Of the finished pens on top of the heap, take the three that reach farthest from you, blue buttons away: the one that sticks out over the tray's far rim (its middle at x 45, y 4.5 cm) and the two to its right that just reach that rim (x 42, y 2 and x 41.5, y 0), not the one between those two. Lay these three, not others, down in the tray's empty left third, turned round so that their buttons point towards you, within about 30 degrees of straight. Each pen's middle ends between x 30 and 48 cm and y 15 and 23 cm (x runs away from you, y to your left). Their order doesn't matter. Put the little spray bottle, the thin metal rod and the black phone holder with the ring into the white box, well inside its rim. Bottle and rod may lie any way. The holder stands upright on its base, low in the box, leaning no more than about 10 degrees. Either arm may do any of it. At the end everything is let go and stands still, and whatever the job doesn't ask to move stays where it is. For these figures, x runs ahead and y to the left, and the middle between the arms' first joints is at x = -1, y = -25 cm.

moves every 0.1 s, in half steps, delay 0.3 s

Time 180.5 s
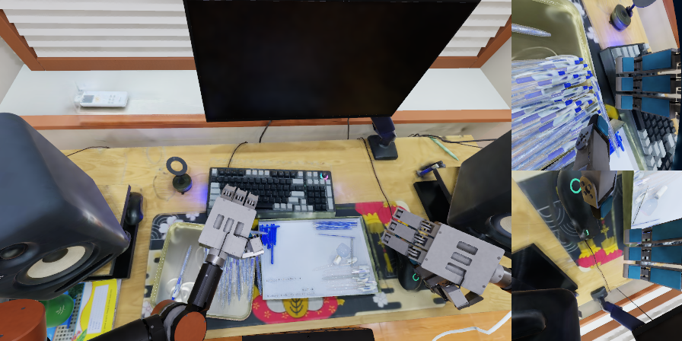C560 R604658285521588542553526419041e694643203 L500670301492599510479488597027e420614225

L500500504
L500502504500500500495
L500502504
L500500504
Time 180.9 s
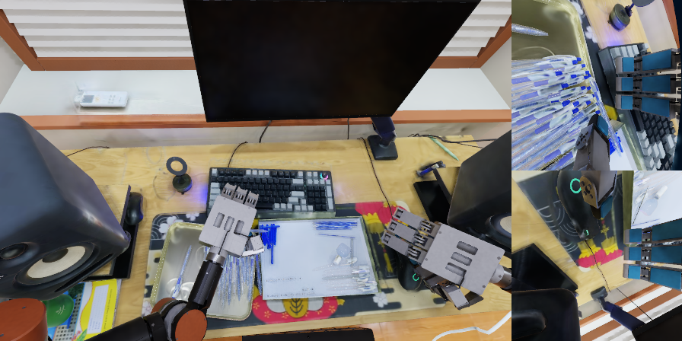C560 R604658285521588542553526419041e694643203 L500670302492599510479488597027e421614225

L500502506
L500502506
L500500504
L502500504
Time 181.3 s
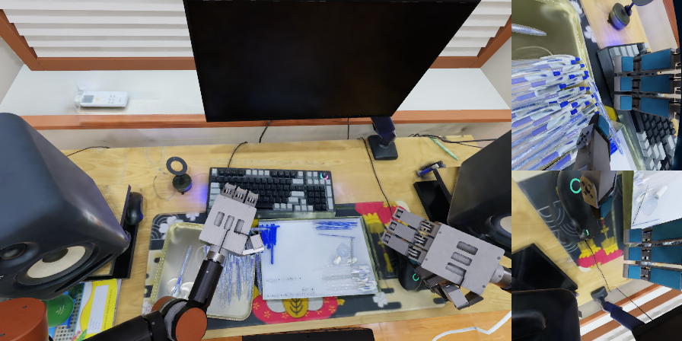C560 R604658285521588542553526419041e694643203 L500671303492599510479488597022e421614226

L502502504
hold
hold
hold
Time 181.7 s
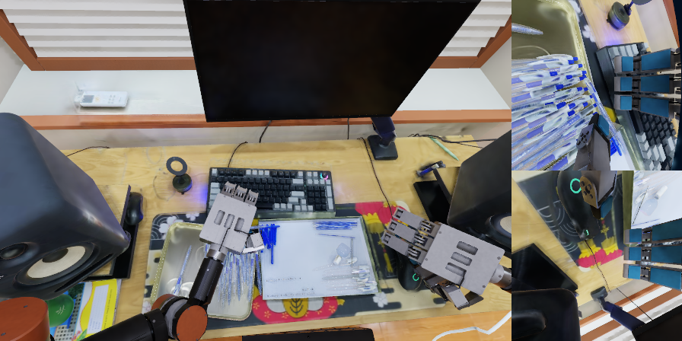C560 R604658285521588542553526419041e694643203 L500671304492599510479488597022e421614226

hold
L500502500502510502500
L502504500504520504500
L498506502504518508495
L496506502504516506495
L498504500504510502500
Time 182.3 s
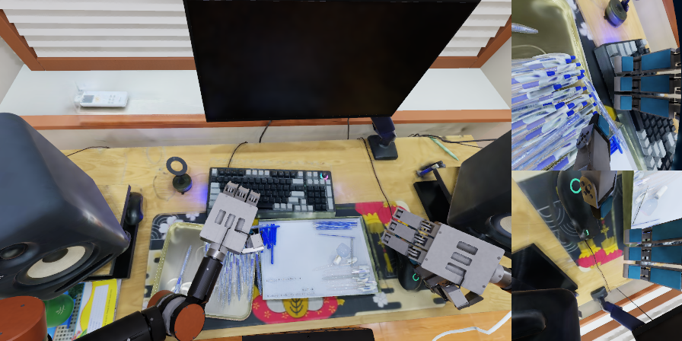C560 R604658285521588542553526419041e694643203 L501671304493599511482488598022e421613226

L496504502
L500502498500500500493
L500502498500500500493
hold
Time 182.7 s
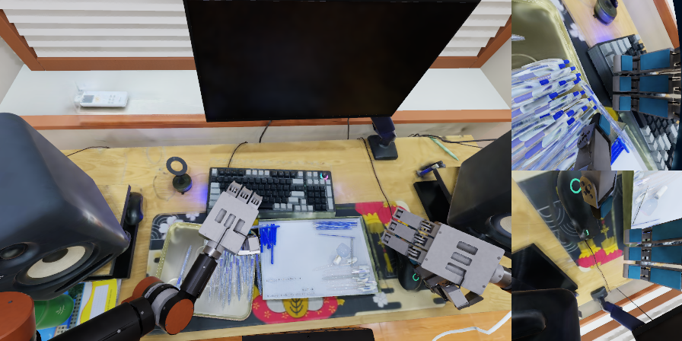C560 R604658285521588542553526419041e694643203 L501672304491598515494484599016e419609228

hold
hold
hold
hold
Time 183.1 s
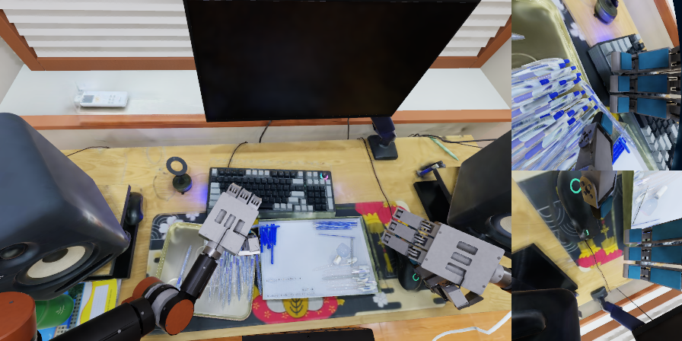C560 R604658285521588542553526419041e694643203 L501673304491598515494484599008e419609228

hold
hold
hold
hold
L500500500500500500492
L500500500500500500491
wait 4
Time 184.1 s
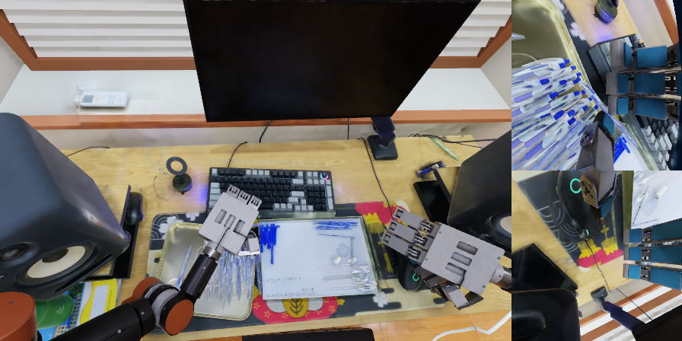C560 R604658285521588542553526419041e694643203 L501673304491598515494484599000e419609228

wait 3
L500500500500500500517
L500500500500500500517
L500500500500500500511
hold
hold
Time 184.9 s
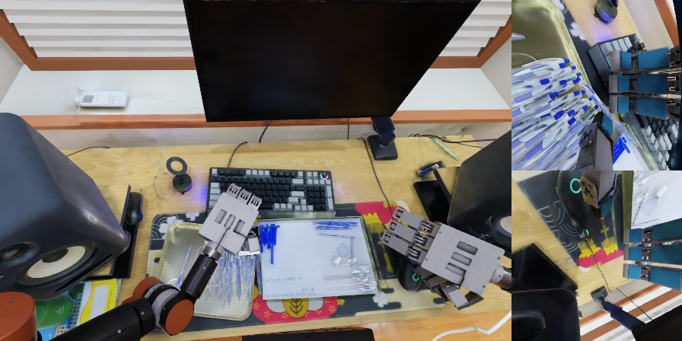C560 R604658285521588542553526419041e694643203 L501673304491598515494484599005e419609228

hold
L510498502502504494500
L520496505504510490500
L512500505502506496500
L504506504
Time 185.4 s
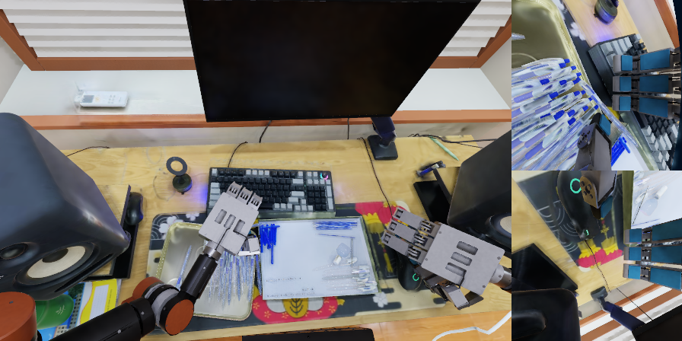C560 R604658285521588542553526419041e694643203 L501673304492598515494484599016e419609228

L502506502
L500504502
L500502502500500500494
L500502500500500500494
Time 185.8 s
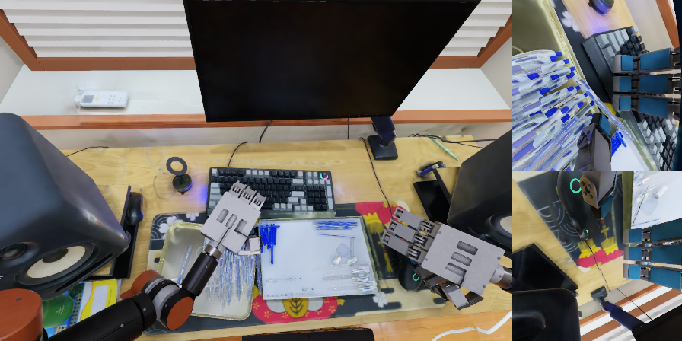C560 R604658285521588542553526419041e694643203 L503673305496598517497483599016e420609229

hold
hold
hold
hold
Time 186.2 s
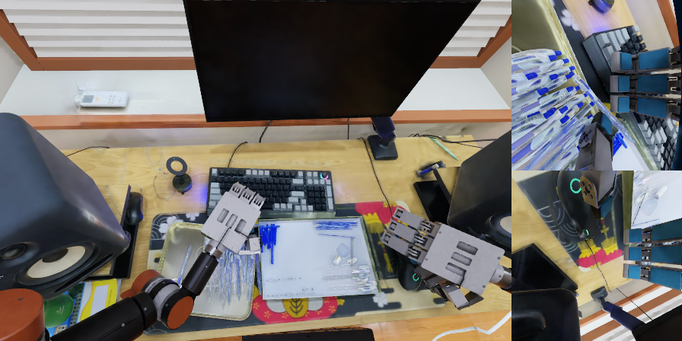C560 R604658285521588542553526419041e694643203 L503674305496598517497483599009e421609229

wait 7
L500500500500500500495
L500500500500500500495
hold
hold
